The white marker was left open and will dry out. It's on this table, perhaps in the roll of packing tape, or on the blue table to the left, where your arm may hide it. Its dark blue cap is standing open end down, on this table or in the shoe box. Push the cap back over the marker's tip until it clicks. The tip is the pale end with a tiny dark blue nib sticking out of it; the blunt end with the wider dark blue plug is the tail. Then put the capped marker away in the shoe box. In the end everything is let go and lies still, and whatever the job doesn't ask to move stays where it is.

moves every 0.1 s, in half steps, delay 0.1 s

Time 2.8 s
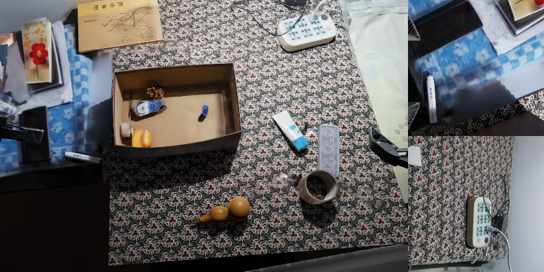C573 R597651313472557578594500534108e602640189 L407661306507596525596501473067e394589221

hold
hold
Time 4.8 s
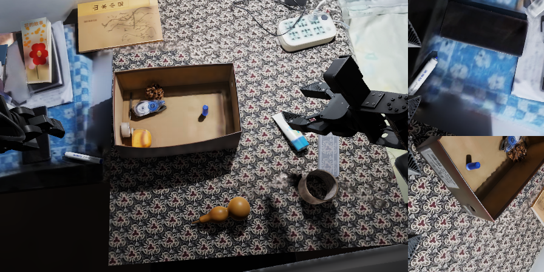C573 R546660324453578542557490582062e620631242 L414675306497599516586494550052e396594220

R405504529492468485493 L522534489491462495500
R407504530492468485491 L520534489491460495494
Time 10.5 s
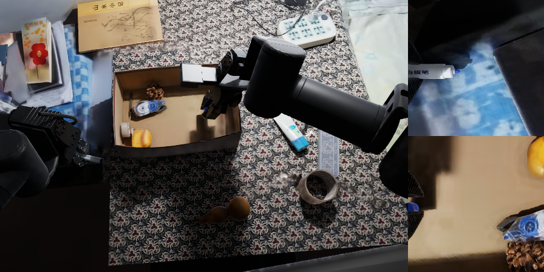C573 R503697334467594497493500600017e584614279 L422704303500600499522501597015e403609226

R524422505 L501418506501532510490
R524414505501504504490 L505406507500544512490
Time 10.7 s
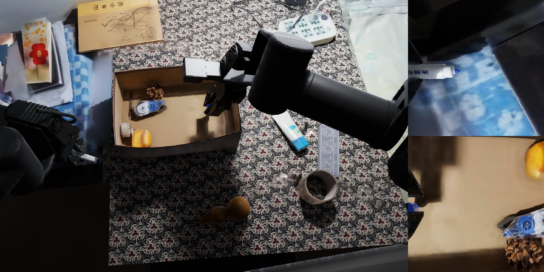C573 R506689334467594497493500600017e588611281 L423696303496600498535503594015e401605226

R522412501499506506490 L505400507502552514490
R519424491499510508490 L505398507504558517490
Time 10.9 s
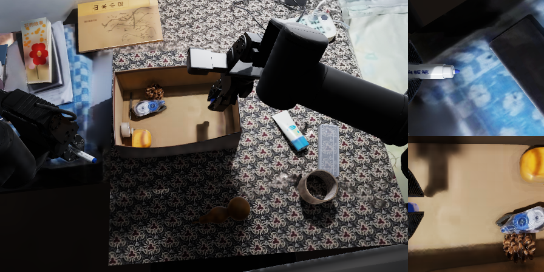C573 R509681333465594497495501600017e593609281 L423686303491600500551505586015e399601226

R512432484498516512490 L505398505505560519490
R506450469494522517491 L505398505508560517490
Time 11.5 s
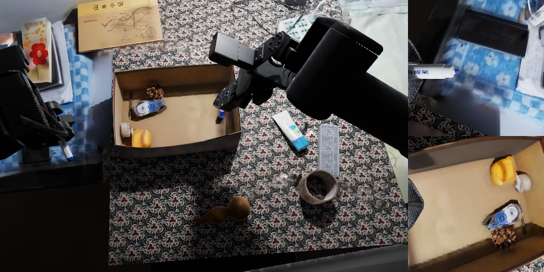C573 R510670326453588500512506599000e600615276 L425662304480597514585511552015e395590224

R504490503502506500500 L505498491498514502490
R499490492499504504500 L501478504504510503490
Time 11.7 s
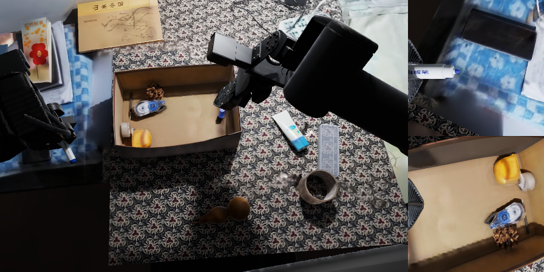C573 R510669326453588502515505599000e600615276 L426662303480597513588512547015e395590224

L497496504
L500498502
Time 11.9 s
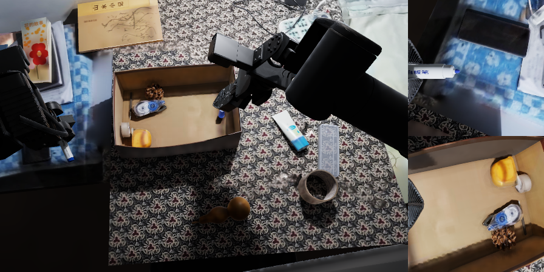C573 R510670326453588502515505599000e601615275 L426662303480597513588512546015e395589224

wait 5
R500500502500498498514
R500504502501498494506
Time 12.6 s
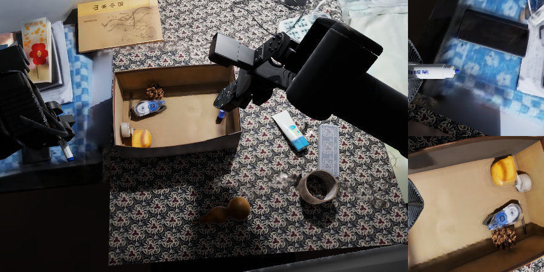C573 R511669326453588502515505599001e601615275 L426662303479597514588512547015e395589224

R501508506502494484508
R499510506503490476500
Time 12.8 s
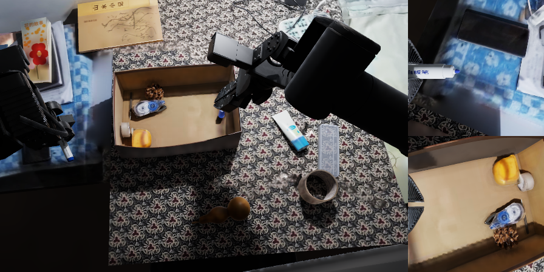C573 R511670326457590502514505599005e599613277 L426662303479597514588512547015e395589224

R498512512506486471514
R500514514506484469512
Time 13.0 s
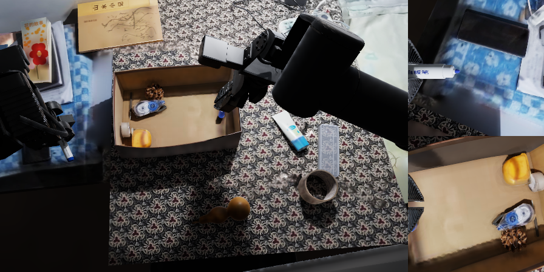C573 R511671327464593502511503599009e596610280 L426662303479597514588512547015e395589224

R502514514507484467519
R504512517507486465513
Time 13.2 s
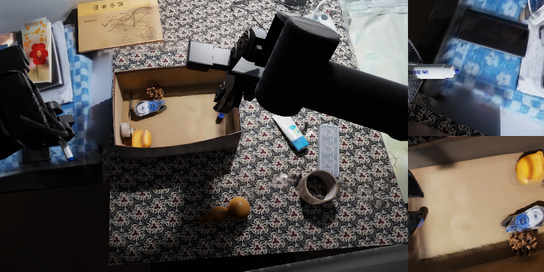C573 R511673328474597501506500600018e591605283 L426662303479597514588512547015e395589224

R504516515507486467517
R504518517506486469512
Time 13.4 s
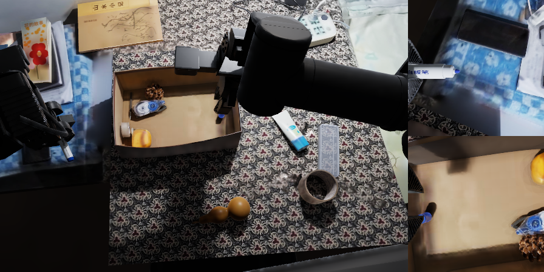C573 R512675329488599503499497600029e583599287 L426662303479597514588512547015e395589224

R506526515506488475513
R506528513505490480509
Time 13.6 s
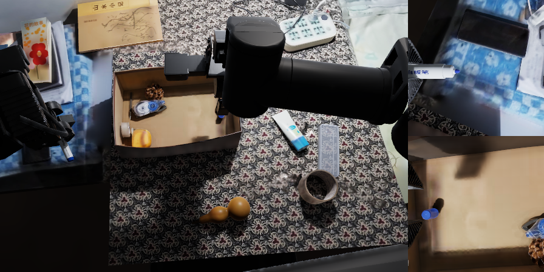C573 R512677331497600504495496600037e578597288 L426662303479597514588512547015e395589224

R507522507502496486506
R505518505501498492500
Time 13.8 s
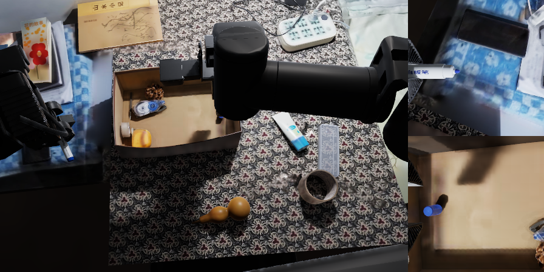C573 R513680331502600504493496600042e575596288 L426662303479597514588512547015e395589224

R503518505
R506518503
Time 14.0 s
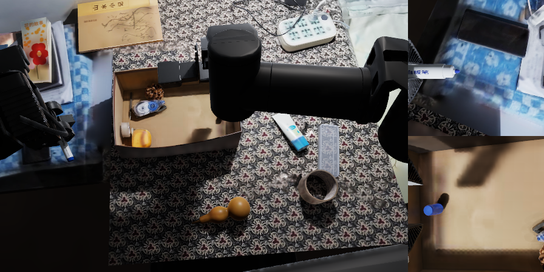C573 R513681332503600505493495600043e574597288 L426662303479597514588512547015e395589224

R504518501500498498500
R504516501
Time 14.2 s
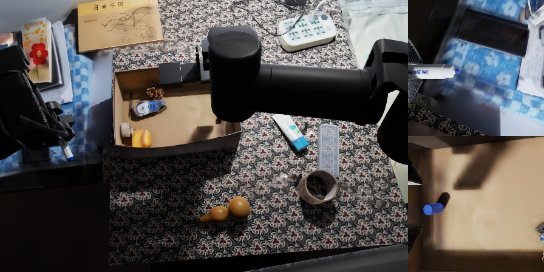C573 R514683332503600505492495600043e574597287 L426662303479597514588512547015e395589224

R502510500
R502510500
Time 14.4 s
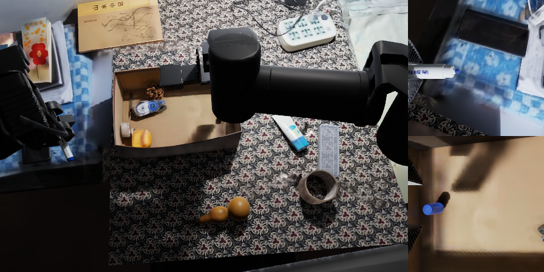C573 R514684332504600505492495600043e574598287 L426662303479597514588512547015e395589224

R502512502
R502514500
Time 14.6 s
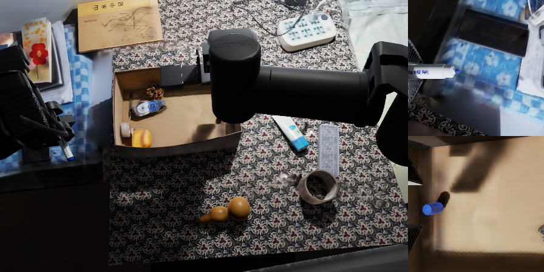C573 R514685332504600505492495600043e574598287 L426662303479597514588512547015e395589224

R500508500
hold
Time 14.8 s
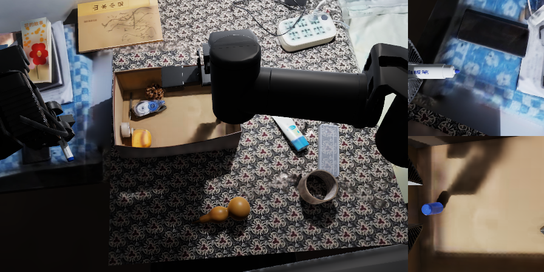C573 R514686332504600505492495600043e574599287 L426662303479597514588512547015e395589224

hold
hold
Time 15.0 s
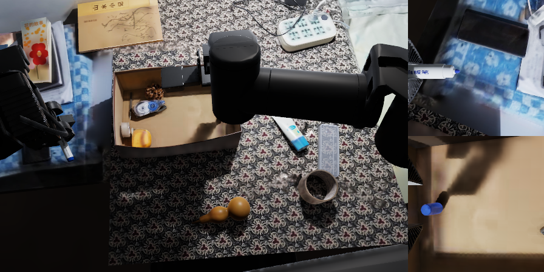C573 R514686332504600505492495600043e574599287 L426662303479597514588512547015e395589224

hold
R500514500
R500528500
R502538498
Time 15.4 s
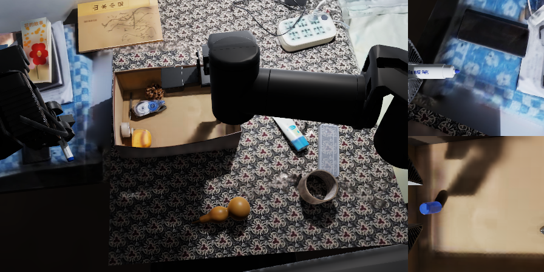C573 R514687332504600505492495600043e574600286 L426662303479597514588512547015e395589224

R502538498
R500534498
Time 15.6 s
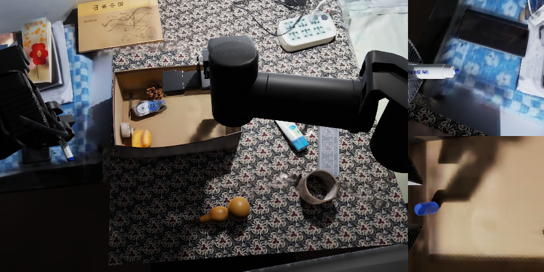C573 R514692333504600505492495600043e573602285 L426662303479597514588512547015e395589224

R500526498
R500520498
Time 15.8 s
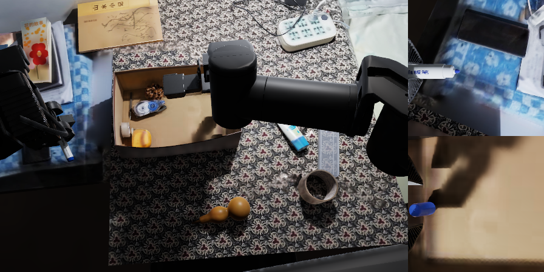C573 R514694332504600505492495600043e572603285 L426662303479597514588512547015e395589224

R500516500
R500516500
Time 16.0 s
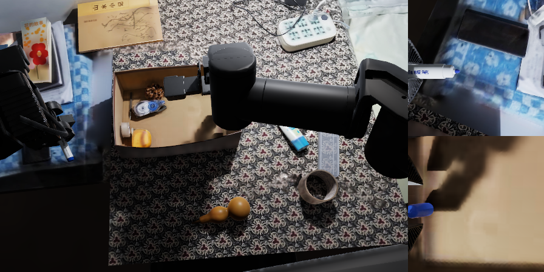C573 R514696332504600505492495600043e572604284 L426662303479597514588512547015e395589224

R500514502
R500512502
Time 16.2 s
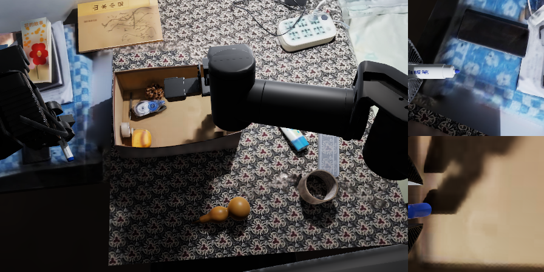C573 R514698332504600505492495600043e572605284 L426662303479597514588512547015e395589224

R500510500
R500510500
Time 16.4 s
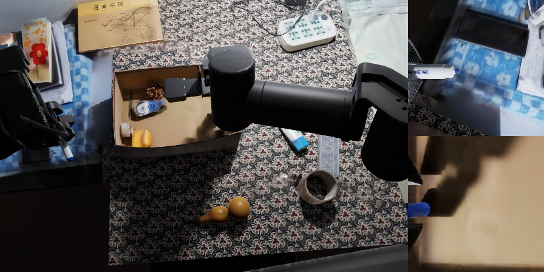C573 R515699333504600505492495600043e571606284 L426662303479597514588512547015e395589224

R500506500500500500460
R498502500500500500460
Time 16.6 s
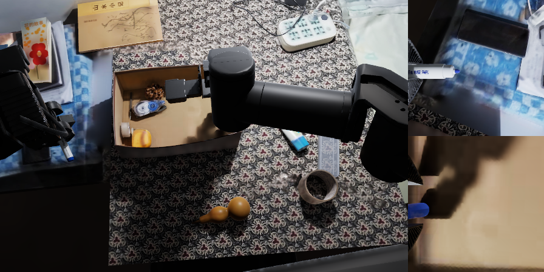C573 R515700332504600505492495600039e571606284 L426662303479597514588512547015e395589224

R498500500500500500466
R500500500500500500484
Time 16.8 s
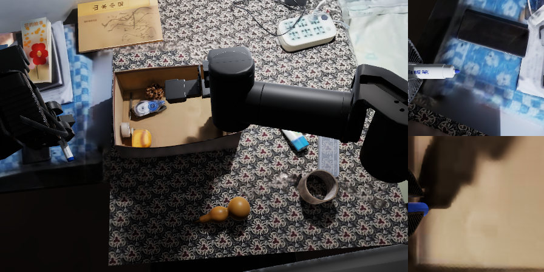C573 R514700332504600505491495600017e571606283 L426662303479597514588512547015e395589224

R500500500500500500484
R500500500500500500484
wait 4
R500496500 L500496500
R500490500 L500492500502504500490
R498472500 L504480499504512501490
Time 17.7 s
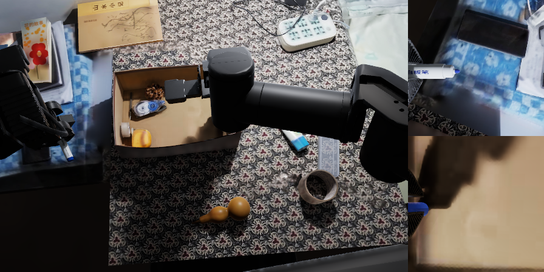C573 R514699332504600505491496600017e571606284 L426661303479597514588512546015e395589224

R500456502 L506468499506518499490
R498434502 L508450501510526499490
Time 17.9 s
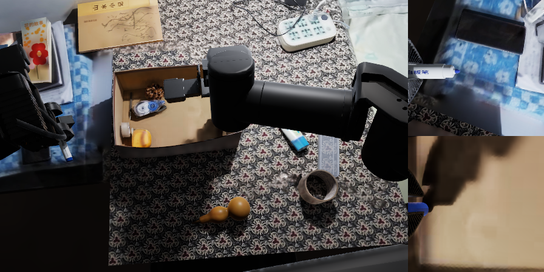C573 R514695332504600505491496600017e572604285 L426659303481597517591511540015e395587223

R496420499 L510438501514532500490
R494412497502502502490 L514432502516536500490
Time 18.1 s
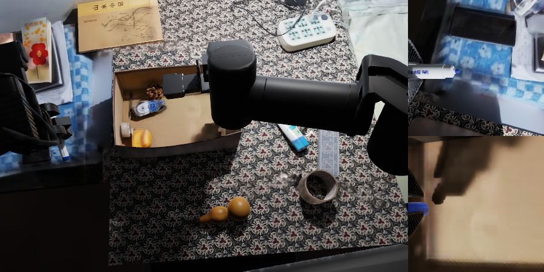C573 R514690331504600504492496600017e573602286 L427654303482596522594510533015e394585221

R495410495501506504490 L514430500516538500490
R496422487499512508490 L520438499516540500490
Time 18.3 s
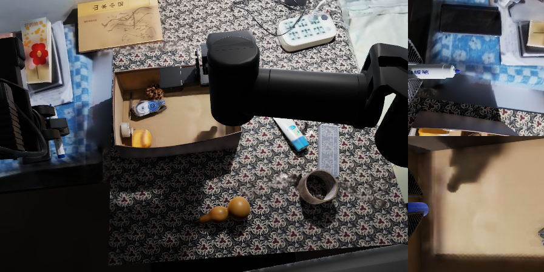C573 R514682330504600504493496600017e574598287 L429648303486595529598508520015e393581218

R495434481496516512490 L527444498516540502490
R496450469494520517490 L541460494514540502490
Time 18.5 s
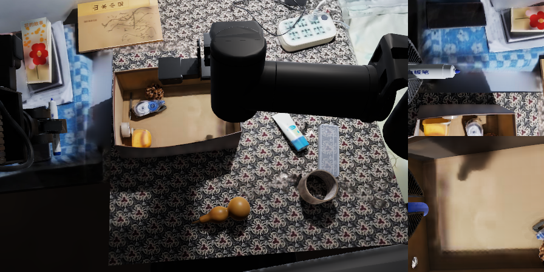C573 R513673328500600503500497600017e577595288 L432641302492592538600507503015e392578215

R495460465493526521490 L549470493514538500490
R496472457491530523490 L560484490514540500490
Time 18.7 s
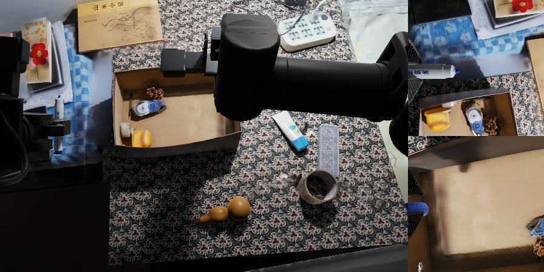C573 R513671324494600500507500600017e580594289 L438638302498590543599507489015e392576214

R497460461491536523490e545442512 L564490489516540502490
R496452453490542527490e558460504 L571496485514540500490
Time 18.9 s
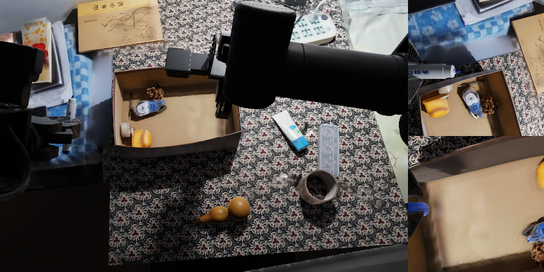C573 R512670322489599499513503599017e583592289 L444637301504588548597509476015e392575212

R495446445488546531490e569490495 L573498484514540500490
R494442441487550535490e581518485 L571500483514540502490
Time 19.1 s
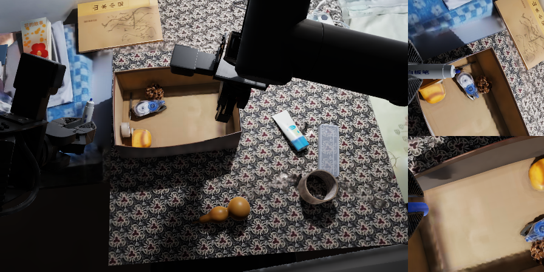C573 R512669319485599498520505598017e585590289 L450637300510586551593510466015e392574212

R494440439485552536490e594526477 L573500484514540502490
R498442439485552536490e607524470 L573498484514540500490
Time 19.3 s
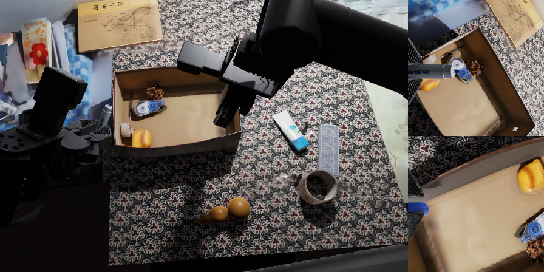C573 R511666315476597497529510595017e590591289 L457637299516583553587513453015e392574211

R504446442485552534490e614520463 L575498484514540500490
R509458447486548530490e611520457 L571504483512540500490
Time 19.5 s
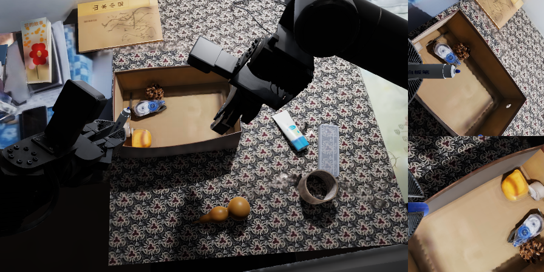C573 R509659308461592498545521587017e602593285 L466636298526579556578517439015e392574211

R512474453487538522490 L569510481512540500490
R503478452489532521490 L557524482512538500490
